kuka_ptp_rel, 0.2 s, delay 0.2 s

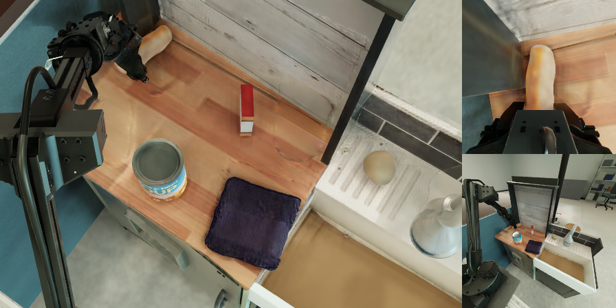R joints 34 38 0 -13 32 58, 374 231 23, 32 6 -95, -21 -97 -13, 33. Camera 88 -124 825, 28 18 -94, 53 -85 0

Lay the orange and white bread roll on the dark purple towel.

PTP_REL {A1 0.55, A2 -4.96, A3 2.56, A4 0.52, A5 2.39, A6 -0.30}
GRIP(31.0)
